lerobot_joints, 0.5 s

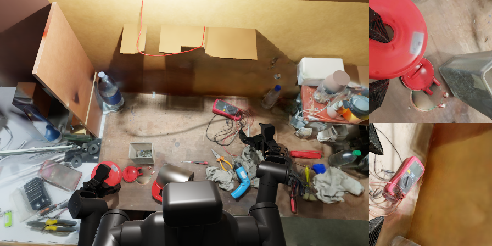R joints 7 -7 -19 -116 10 46 41, 486 -333 182, 79 22 -57, 26 -96 -1, 95. L joints 36 24 18 -128 -20 50 -57, 252 356 83, 35 -24 -91, -56 -83 0, 61. Camera 39 19 1462, 34 -2 -94, -4 -100 1
{"right_j1.pos": 7.1, "right_j2.pos": -7.2, "right_j3.pos": -18.6, "right_j4.pos": -116.4, "right_j5.pos": 10.5, "right_j6.pos": 46.2, "right_j7.pos": 41.0, "right_grip.pos": 100, "left_j1.pos": 36.3, "left_j2.pos": 24.1, "left_j3.pos": 17.7, "left_j4.pos": -128.3, "left_j5.pos": -20.2, "left_j6.pos": 50.4, "left_j7.pos": -56.6, "left_grip.pos": 64}

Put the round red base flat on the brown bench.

{"right_j1.pos": 7.1, "right_j2.pos": -7.2, "right_j3.pos": -18.6, "right_j4.pos": -116.4, "right_j5.pos": 10.5, "right_j6.pos": 46.2, "right_j7.pos": 41.0, "right_grip.pos": 100, "left_j1.pos": 19.5, "left_j2.pos": 32.5, "left_j3.pos": 9.4, "left_j4.pos": -136.4, "left_j5.pos": -23.1, "left_j6.pos": 70.7, "left_j7.pos": -62.4, "left_grip.pos": 20}
